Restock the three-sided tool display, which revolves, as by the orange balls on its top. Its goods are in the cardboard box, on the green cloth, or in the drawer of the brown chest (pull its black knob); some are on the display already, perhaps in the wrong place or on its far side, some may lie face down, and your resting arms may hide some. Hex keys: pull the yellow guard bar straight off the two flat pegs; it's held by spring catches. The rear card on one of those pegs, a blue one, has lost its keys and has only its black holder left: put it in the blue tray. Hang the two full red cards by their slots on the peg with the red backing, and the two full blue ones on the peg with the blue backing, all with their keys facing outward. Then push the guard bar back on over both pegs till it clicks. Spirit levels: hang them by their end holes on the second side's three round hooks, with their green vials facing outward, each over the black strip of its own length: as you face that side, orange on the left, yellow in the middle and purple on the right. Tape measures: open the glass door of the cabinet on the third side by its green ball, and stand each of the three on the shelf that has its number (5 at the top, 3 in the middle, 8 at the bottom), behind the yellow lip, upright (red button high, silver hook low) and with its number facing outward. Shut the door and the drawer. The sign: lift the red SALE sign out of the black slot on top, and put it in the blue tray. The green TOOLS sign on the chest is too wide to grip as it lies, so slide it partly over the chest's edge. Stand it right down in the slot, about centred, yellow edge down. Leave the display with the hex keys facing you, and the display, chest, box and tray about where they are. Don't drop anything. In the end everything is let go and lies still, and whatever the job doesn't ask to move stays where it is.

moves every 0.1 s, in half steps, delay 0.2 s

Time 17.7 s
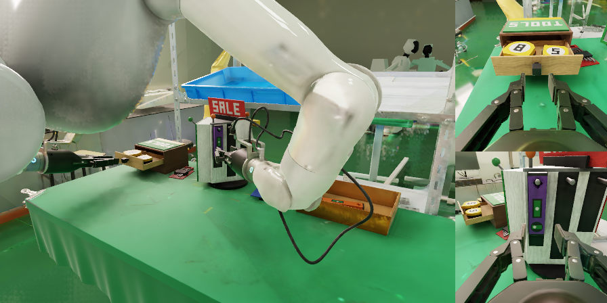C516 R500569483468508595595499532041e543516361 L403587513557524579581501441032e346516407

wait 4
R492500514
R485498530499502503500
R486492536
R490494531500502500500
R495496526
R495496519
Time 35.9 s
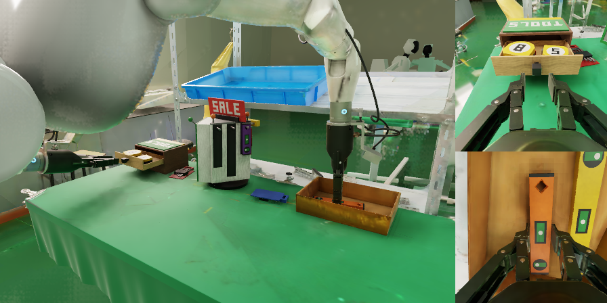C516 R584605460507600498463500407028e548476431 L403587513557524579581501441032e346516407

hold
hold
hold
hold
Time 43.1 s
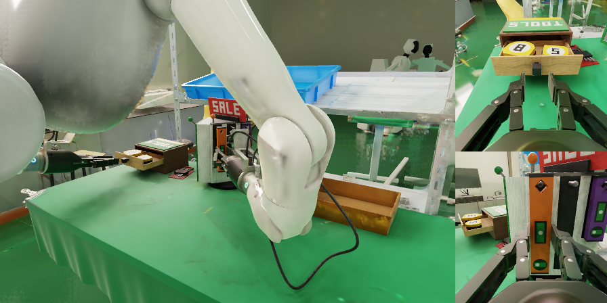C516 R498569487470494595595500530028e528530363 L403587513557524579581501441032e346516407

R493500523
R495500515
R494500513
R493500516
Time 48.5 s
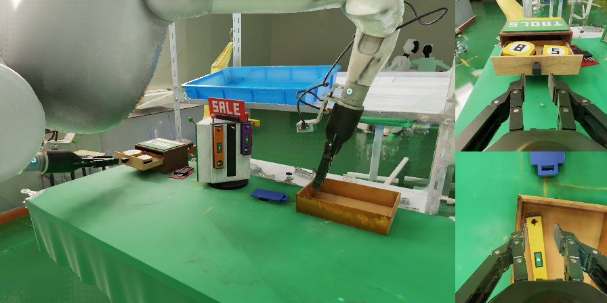C516 R569589453483598511545498590038e563470398 L403587513557524579581501441032e346516407

R532508484485492483500
R517504493492494491500
R514504496494496494500
R517504493493496492500
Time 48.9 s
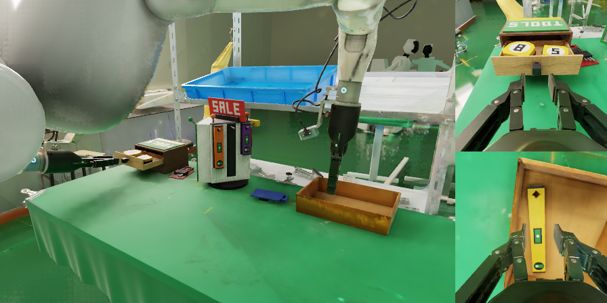C516 R576591451494600500539502592038e561468406 L403587513557524579581501441032e346516407

R514504492492496491500
R513504495493496492500
R512504497496496493500
R513504495496496493500
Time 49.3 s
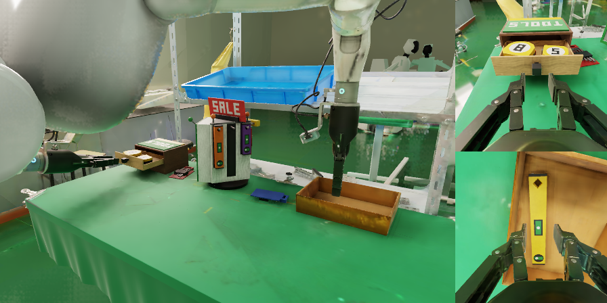C516 R579591449500600495538504593038e560468409 L403587513557524579581501441032e346516407

R513504495494496494500
R508502498495498496500
hold
R498502497
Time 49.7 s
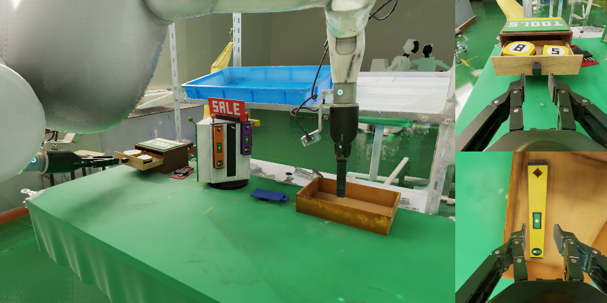C516 R582592449505600492536505593038e559468411 L403587513557524579581501441032e346516407

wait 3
R494504494499500510500
R492506491495502519500
R494502497497506511500
R488502507
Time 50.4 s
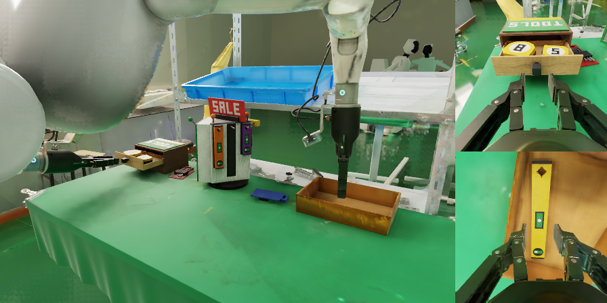C516 R583592446499599490535510593038e558470414 L403587513557524579581501441032e346516407

R496500505
R504498502
R504498502
R504498502
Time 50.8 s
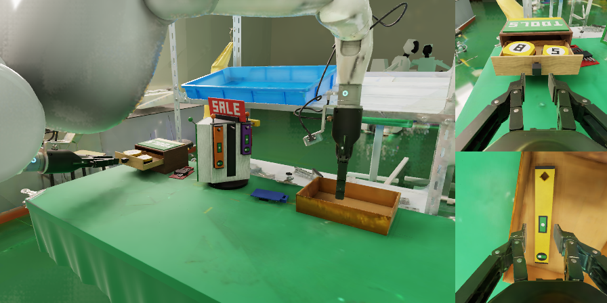C516 R581593447497599490536511593038e557472417 L403587513557524579581501441032e346516407

hold
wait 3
R501506502
R501512502
R498516501
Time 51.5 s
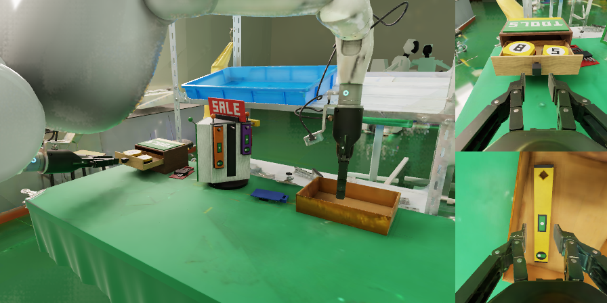C516 R582593447498599490537510592038e557472417 L403587513557524579581501441032e346516407

R495516503
R496516505
R497512502
R497512502
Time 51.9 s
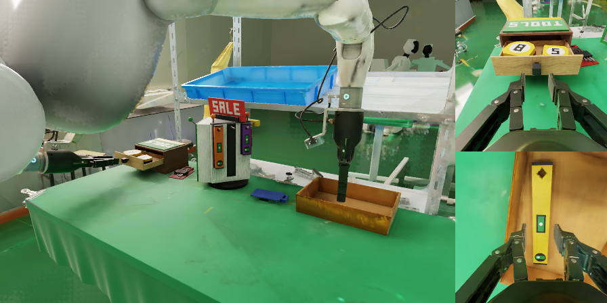C516 R582596447498599490537510592038e557473417 L403587513557524579581501441032e346516407

R497516502
R494512501
R494512501
R497516502
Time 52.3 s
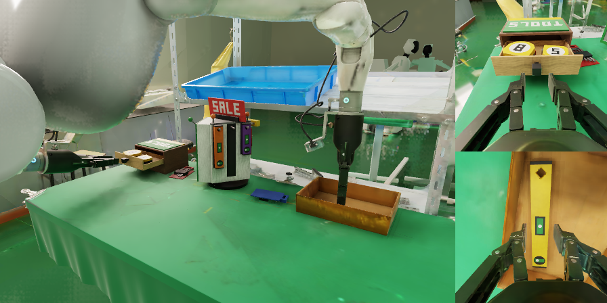C516 R582597447498599490537510592038e556475418 L403587513557524579581501441032e346516407

R496514500
R494512501e501504497
R495514503
R497512499
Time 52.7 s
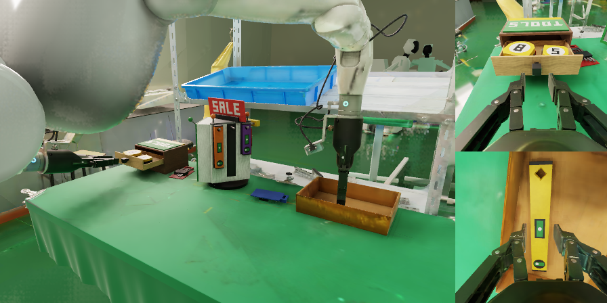C516 R582600448498600491537510592038e556477419 L403587513557524579581501441032e346516407

R497512499e501504497
R496516500
R495514499
R496514498
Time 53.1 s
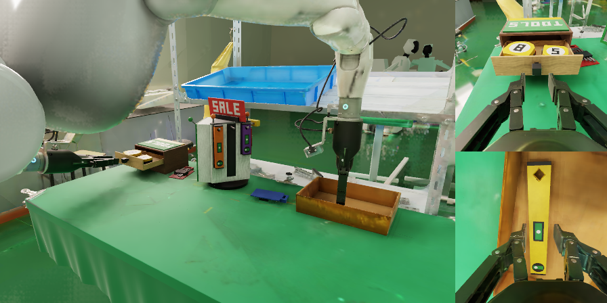C516 R582602448498600491537510592038e555478419 L403587513557524579581501441032e346516407

R497516499
R496512500
R495506503
R497504502
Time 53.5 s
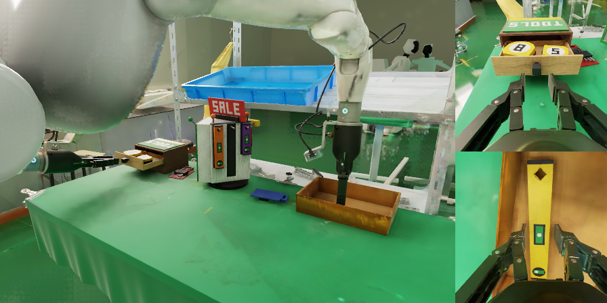C516 R582604447498599490537510592038e555480420 L403587513557524579581501441032e346516407

R496502500e503498494
R494502501e503498494
R496502500
R498502497
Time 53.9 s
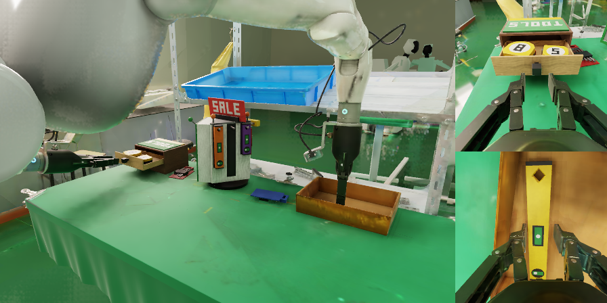C516 R582605448498600490537510592038e555480420 L403587513557524579581501441032e346516407

Re505496493
R499500498501500502478
R500500500503500501478
R500500500500502500486
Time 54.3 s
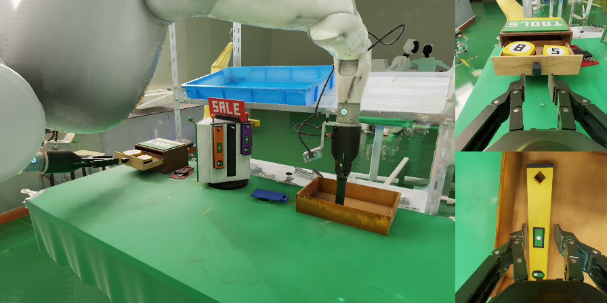C516 R581605448497600490536510593031e555480420 L403587513557524579581501441032e346516407

R500500500500500500488
R498500501500500500488
R500500500500500500488
hold
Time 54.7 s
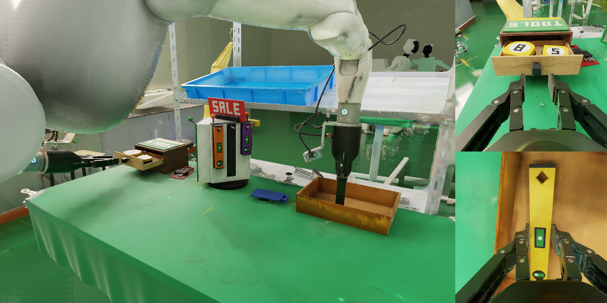C516 R581605448497600491537510593028e555480420 L403587513557524579581501441032e346516407

hold
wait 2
R500490500
R500480500
R503446501
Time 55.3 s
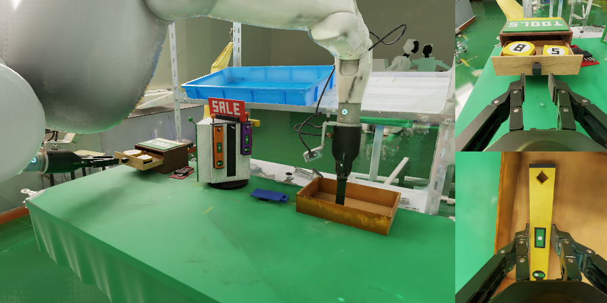C516 R581605448497600491537510592028e555479419 L403587513557524579581501441032e346516407

R507416496
R496418505507504505490
R483432510513506511490
R468450516520510518490
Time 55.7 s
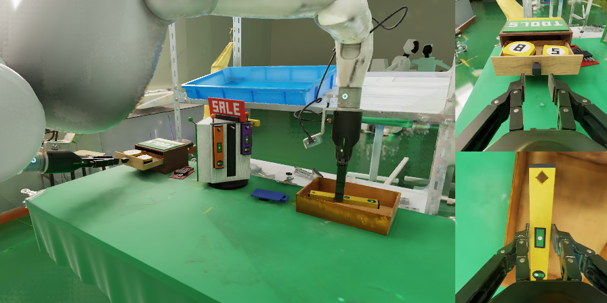C516 R580591448495600492537509593028e558472415 L403587513557524579581501441032e346516407

R460462526525514523490
R458470523524516525490
R459470524526514524490
R458470523526516524490
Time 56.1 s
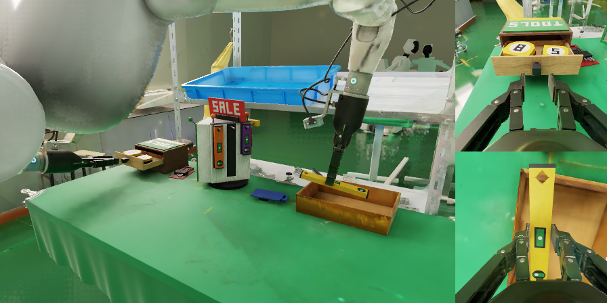C516 R572583453480598509543501590028e562468404 L403587513557524579581501441032e346516407

R458470523526514524490
R459470524526514524490
R459470522526516524490
R459470522526514524490
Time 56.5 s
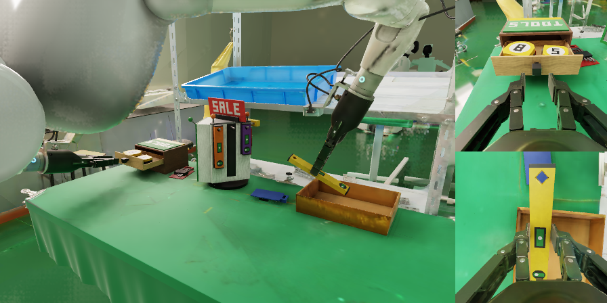C516 R562577458465589529553493585028e564472392 L403587513557524579581501441032e346516407

R460470523526514524490
R459474524526516524490
R459476524526516524490
R459480524524514525490
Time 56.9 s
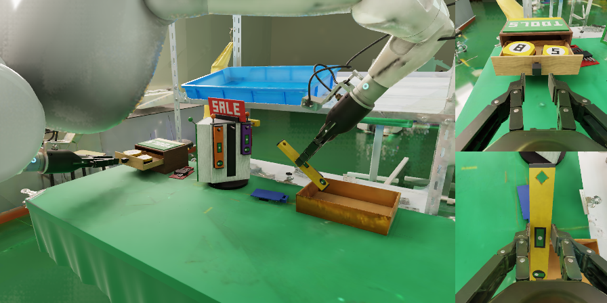C516 R552571463454574548562488577028e563478381 L403587513557524579581501441032e346516407

R458482527524514525490
R453486527526516524490
R453490527526516524490
R453494527524516525490
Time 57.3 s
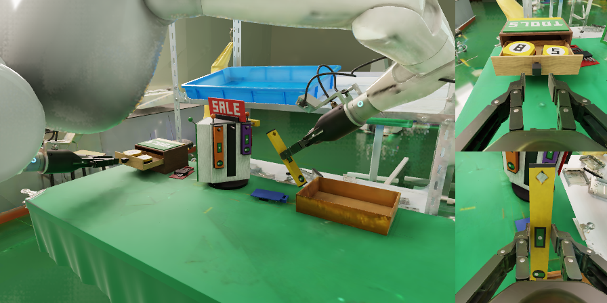C516 R543568468448557563570487570028e561485374 L403587513557524579581501441032e346516407

R451498531524516525490
R446502531523518524490
R446506531523520524490
R445508532521520525490
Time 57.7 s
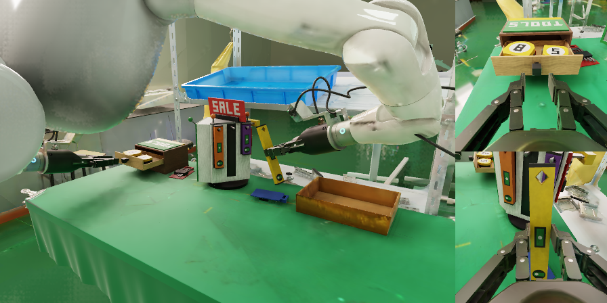C516 R531568474448533579581488558028e556499368 L403587513557524579581501441032e346516407

R443510533521522525490
R448508530519522521490
R455506526515520517490
R467502524510516513490
